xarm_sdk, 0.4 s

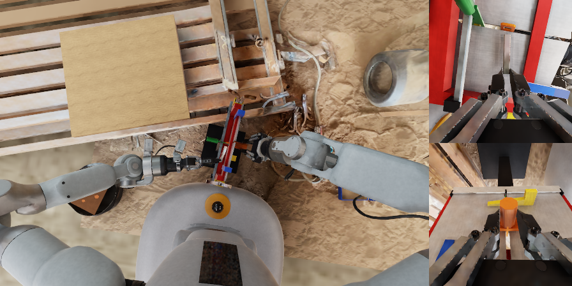R 331 -49 362, 5 45 -89, -99 12 1, 22. L 271 24 370, 21 -97 -11, 15 -8 99, 9. Camera 258 37 1233, 8 1 -100, 13 -99 0
right.set_servo_cartesian([330.7, -49.1, 361.8, 179.5, 27.2, -97.3])
right.set_gripper_position(201)
left.set_servo_cartesian([271.3, 24.3, 370.2, 96.3, 7.4, 13.1])
left.set_gripper_position(86)

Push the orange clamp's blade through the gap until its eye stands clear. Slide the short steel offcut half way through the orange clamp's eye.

right.set_servo_cartesian([330.9, -48.4, 360.7, 179.4, 27.0, -97.4])
right.set_gripper_position(0)
left.set_servo_cartesian([271.2, 24.3, 370.3, 96.4, 7.4, 13.1])
left.set_gripper_position(0)
